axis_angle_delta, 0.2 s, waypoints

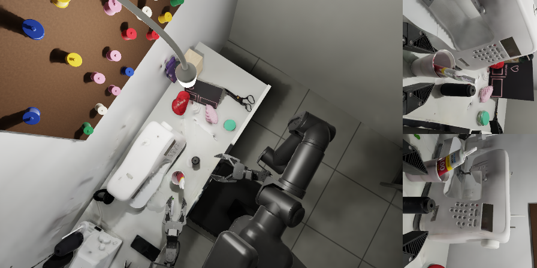R 248 -203 177, 89 39 -22, 40 -92 -1, 86. L 294 27 180, 45 -73 -51, -87 -48 -8, 50. Camera 316 -211 1154, 6 -9 -99, -82 -57 0

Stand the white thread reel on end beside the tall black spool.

right position: -0.1 -0.9 0.3; rotation: -0.45 0.58 0.68 0.7; gripper: 8.6
left position: 0.0 0.0 0.0; rotation: 0.43 -0.90 -0.10 0.1; gripper: 5.0
